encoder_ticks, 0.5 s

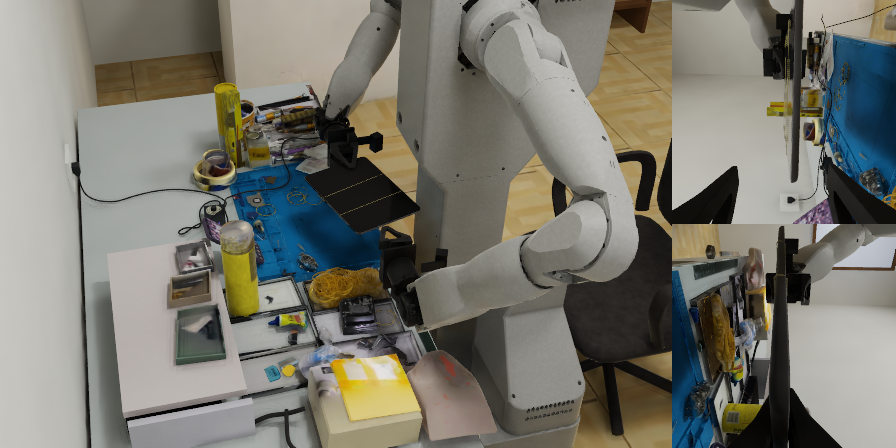R joints 18 -65 33 118 76 38 -34, 239 -104 150, -1 100 -3, 0 3 100, 8. L joints 29 82 -88 -115 -72 -25 -53, 235 183 152, 1 -100 0, 0 0 -100, 54. Camera 680 1550 1299, -19 -77 -61, -97 24 0
2257,1305,2429,3395,2917,2481,1658,8,2376,2977,1044,743,1229,1765,1450,54

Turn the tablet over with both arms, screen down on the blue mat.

2255,1306,2430,3399,2915,2481,1657,0,2376,2971,1044,739,1233,1767,1459,51
